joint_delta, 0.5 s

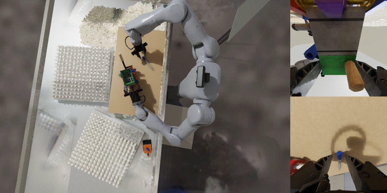R joints 33 -57 -71 -78 -126 43 -64, 395 -220 97, -31 35 -88, -71 -70 -3, 35. L joints 71 -49 -58 -97 129 9 38, 464 15 223, 39 -89 22, 91 41 1, 70. Camera 334 175 1167, 1 -7 -100, -99 -10 0

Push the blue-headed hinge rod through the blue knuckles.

R491510515490481487504499 L500500500500500500500459
